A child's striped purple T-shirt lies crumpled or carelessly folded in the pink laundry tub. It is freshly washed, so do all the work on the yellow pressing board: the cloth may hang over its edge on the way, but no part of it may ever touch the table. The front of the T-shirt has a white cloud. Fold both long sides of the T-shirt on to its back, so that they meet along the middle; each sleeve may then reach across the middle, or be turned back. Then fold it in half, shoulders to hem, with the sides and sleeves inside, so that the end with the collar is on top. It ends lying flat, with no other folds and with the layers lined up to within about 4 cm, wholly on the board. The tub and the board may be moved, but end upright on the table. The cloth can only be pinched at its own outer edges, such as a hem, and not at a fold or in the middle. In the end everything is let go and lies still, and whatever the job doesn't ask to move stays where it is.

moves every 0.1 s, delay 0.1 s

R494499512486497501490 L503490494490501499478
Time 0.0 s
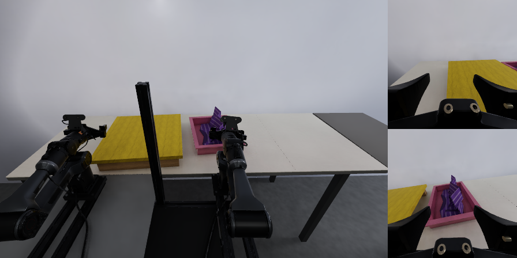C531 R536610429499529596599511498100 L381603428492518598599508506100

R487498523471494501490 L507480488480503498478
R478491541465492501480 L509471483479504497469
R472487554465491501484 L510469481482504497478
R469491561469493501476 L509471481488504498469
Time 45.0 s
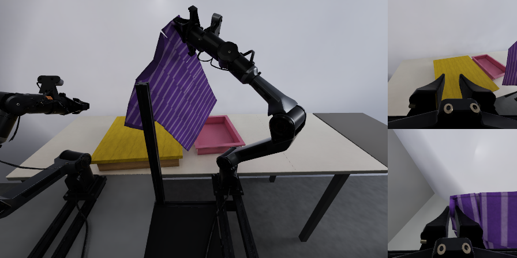C531 R485497423432455558495582558012 L392568407521540589597500478032

R509488491501502501490
R509488492501503501490
R509488493501503501490
R509488493501503502490
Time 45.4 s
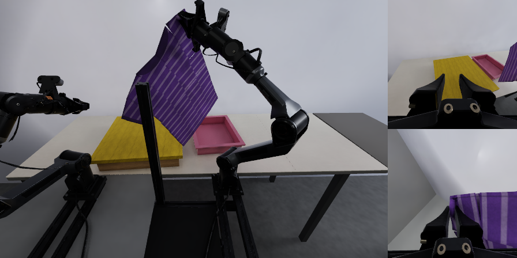C531 R490493420433453558495580559012 L392568407521540589597500478032

R505491495
R502494497
R499496499
R498497499
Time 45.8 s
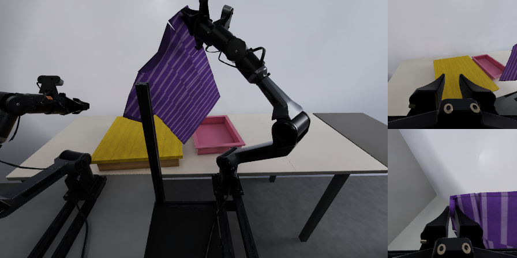C531 R491492419434452558494580560012 L392568407521540589597500478032

R498498500
R497499501
R497501501
R497501501
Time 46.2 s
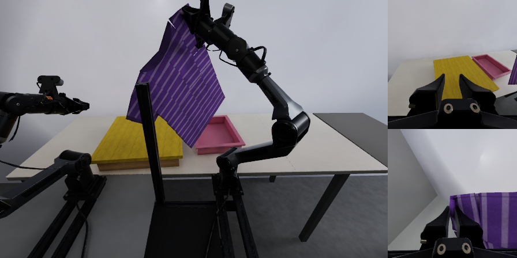C531 R492490418435451558494579561012 L392568407521540589597500478032

R497501501
R497501501
R498501500
hold
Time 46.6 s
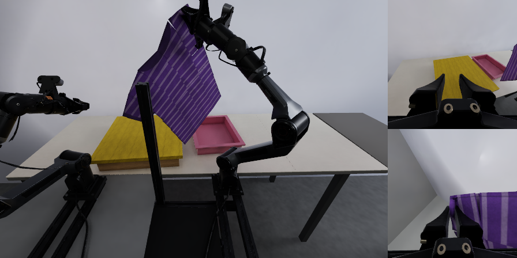C531 R491491419434452558494580560012 L392568407521540589597500478032

hold
hold
hold
hold
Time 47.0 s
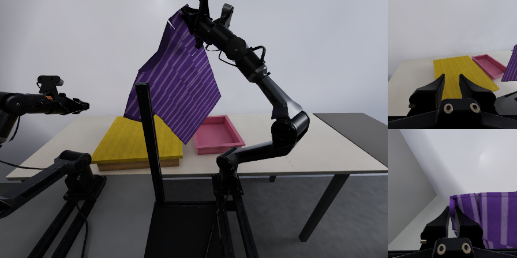C531 R491491419434452558494580560012 L392568407521540589597500478032

hold
hold
hold
hold
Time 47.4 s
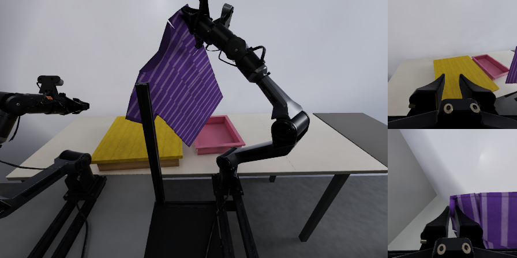C531 R491491419434452558494580560012 L392568407521540589597500478032

hold
hold
hold
hold
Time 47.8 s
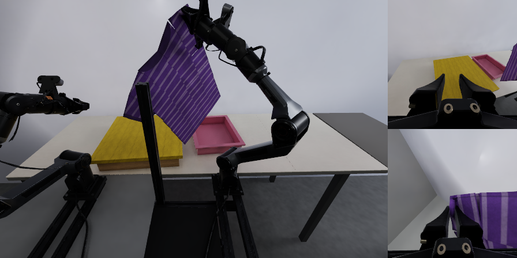C531 R491491419434452558494580560012 L392568407521540589597500478032

hold
hold
hold
hold
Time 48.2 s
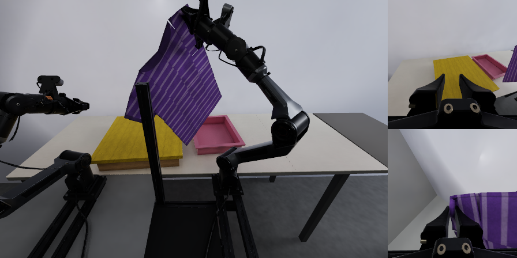C531 R491491419434452558494580560012 L392568407521540589597500478032

hold
hold
hold
hold
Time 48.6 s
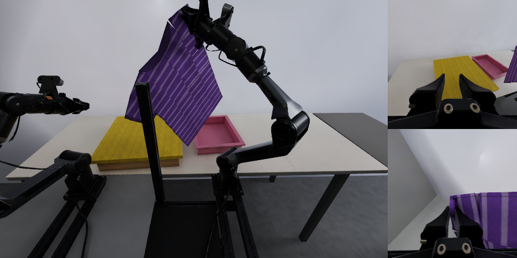C531 R491491419434452558494580560012 L392568407520540589597500478032

hold
hold
hold
hold
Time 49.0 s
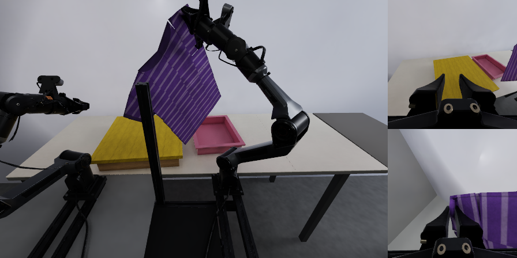C531 R491491419434452558494580560012 L392568407520540589597500478032

hold
hold
hold
hold
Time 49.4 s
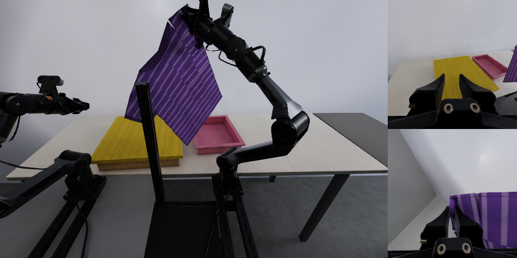C531 R491491419434452558494580560012 L392568407520540589597500478032

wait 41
R498506502499500499490
R496512503498500498490
R492517505497499497490
R489521505497498497490
R487520504497497497490
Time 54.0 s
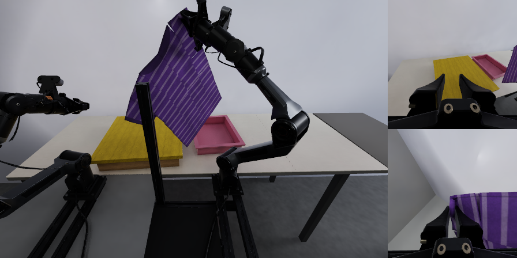C531 R490495420433455559497581558012 L392568407520540589597500478032

R486518504497496498490
R484515505497496498490
R481515507497496497490
R478515510497497496490
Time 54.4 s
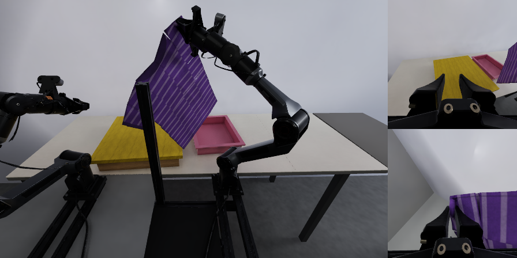C531 R485500422429459558497583556012 L392568407520540589597500478032

R478515512497498496490
R477514515497499496490
R477513516497499496490
R476513516498499496490
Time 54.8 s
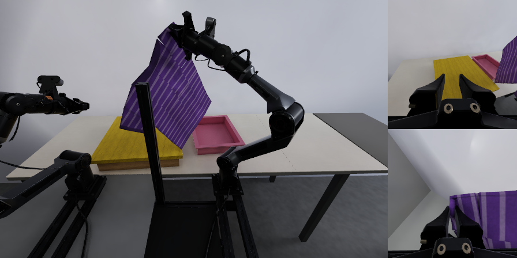C531 R478504426427464558500585553012 L392568407520540589597500478032

R475512514498498496490
R475510511499498496490
R474510510499497497490
R473511509498497497490
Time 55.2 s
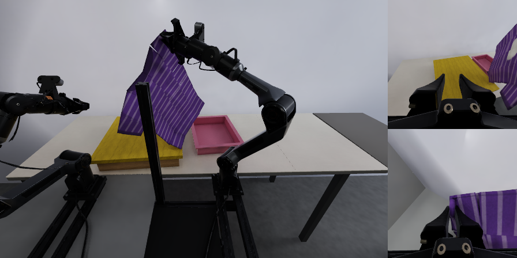C531 R468510433423472558506586550012 L392568407520540589597500478032

R471512508497496497490
R469515509497496497490
R470513509497497498490
R470514510497497498490
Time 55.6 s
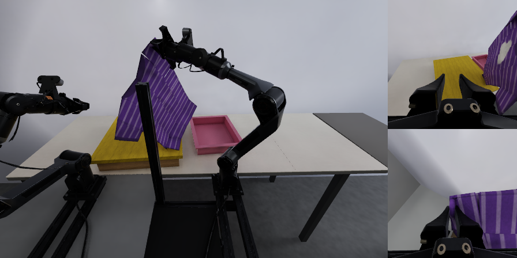C531 R457517437420480556510588546012 L392568407520540589597500478032

R471516511497498498490
R471518513497499498490
R470519514497499498490
R469520514497500498490
